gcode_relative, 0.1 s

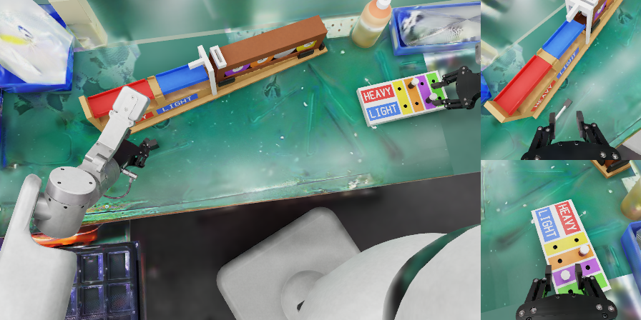R 259 -437 71, 40 59 -70, 82 -57 -1, 34. L 483 179 173, 42 -42 -80, -83 -53 -15, 30. Camera 192 124 948, 19 -12 -97, -53 -85 0

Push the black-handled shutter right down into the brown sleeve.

T1 G91 G1 X2.6 Y1.7 Z7.2 A0.1 B-0.5 C0.3 S38.0
T2 G91 G1 X-0.1 Y-3.5 Z-1.4 A1.3 B0.5 C-0.9 S30.2
